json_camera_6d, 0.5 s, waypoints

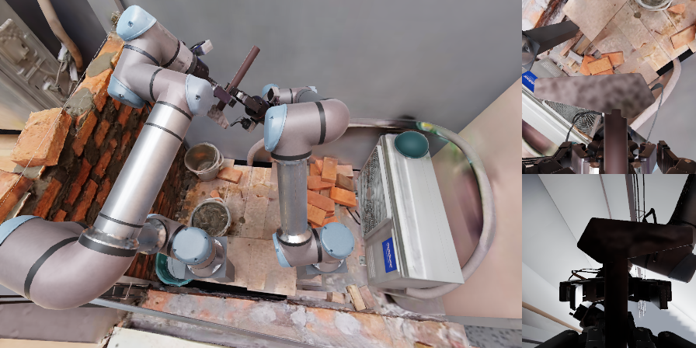R -92 -262 745, -56 -20 -81, 61 56 -56, 23. L -107 -237 751, 53 24 81, -59 -58 56, 88. Camera 1619, -2 -48 -88
{"right": {"position": [-0.092, -0.262, 0.745], "rotation": [-0.565, 0.801, 0.197, 0.607, 0.565, -0.559], "gripper": 0.023}, "left": {"position": [-0.107, -0.237, 0.751], "rotation": [-0.609, 0.777, 0.161, -0.593, -0.581, 0.558], "gripper": 0.088}}

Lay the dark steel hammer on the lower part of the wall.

{"right": {"position": [-0.092, -0.262, 0.745], "rotation": [-0.564, 0.802, 0.198, 0.607, 0.565, -0.558], "gripper": 0.000}, "left": {"position": [-0.109, -0.237, 0.751], "rotation": [-0.600, 0.783, 0.165, -0.598, -0.575, 0.558], "gripper": 0.048}}
